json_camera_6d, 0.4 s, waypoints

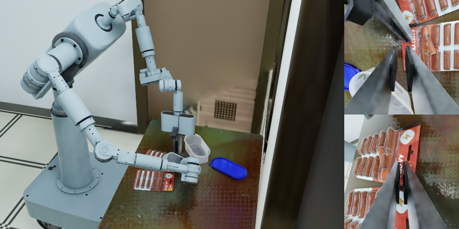R 3 242 1868, -26 19 94, 88 45 15, 4. L 25 164 1864, -1 95 31, -91 -14 40, 11. Camera 1277, 0 -83 -56
{"right": {"position": [0.003, 0.242, 1.868], "rotation": [0.395, -0.872, 0.290, 0.880, 0.450, 0.154], "gripper": 0.004}, "left": {"position": [0.025, 0.164, 1.864], "rotation": [-0.421, 0.281, -0.863, -0.907, -0.137, 0.398], "gripper": 0.011}}

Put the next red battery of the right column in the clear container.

{"right": {"position": [0.002, 0.245, 1.869], "rotation": [0.398, -0.867, 0.300, 0.878, 0.455, 0.150], "gripper": 0.005}, "left": {"position": [-0.060, 0.198, 1.853], "rotation": [-0.300, 0.248, -0.921, -0.948, -0.182, 0.260], "gripper": 0.017}}
